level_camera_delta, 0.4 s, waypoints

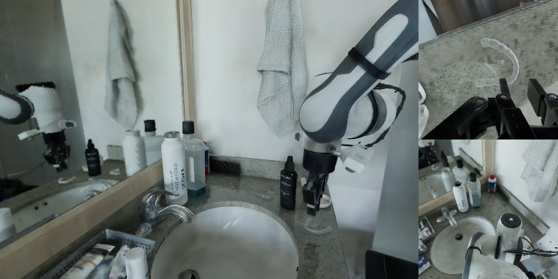R 269 335 533, -1 100 1, -67 0 -75, 26. Camera 402, -1 25 97, 100 3 0

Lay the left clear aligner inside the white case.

R498501494498500499501
